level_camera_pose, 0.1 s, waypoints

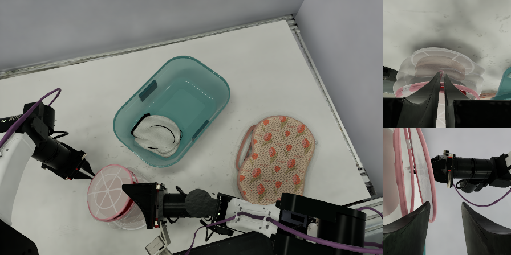R -152 633 56, -100 4 0, -4 -100 0, 40. L -286 707 102, 18 97 -17, 48 7 87, 9. Camera 792, 0 94 33, 100 0 0
R462658264400504500496400500040 L429677275518597483548507587009

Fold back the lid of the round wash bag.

R463658265400505501495400500040 L427677275516597482548508588000
